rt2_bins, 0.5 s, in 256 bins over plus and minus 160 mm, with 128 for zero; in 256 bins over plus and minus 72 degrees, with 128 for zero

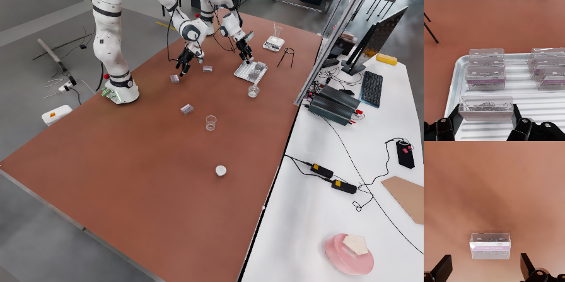R 170 -200 57, -34 -37 -86, 76 -65 -1, 89. L 544 227 53, 69 -3 -72, -5 -100 -1, 67. Camera 860 -1152 860, -22 55 -81, 89 46 7

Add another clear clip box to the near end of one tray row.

0 128 128 128 128 128 128 1 128 128 128 128 128 128 177
